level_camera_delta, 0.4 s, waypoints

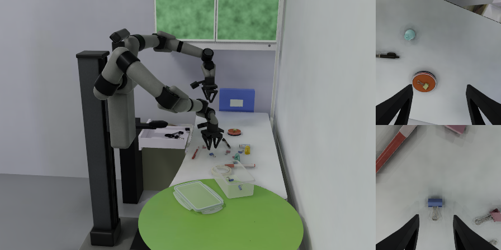R 123 779 1808, 0 100 0, 84 -1 54, 38. L 123 619 2125, 1 100 0, -24 0 97, 60. Camera 815, 0 34 94, 100 0 0

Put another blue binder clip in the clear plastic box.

R498531500500499500501 L500500500500500500501
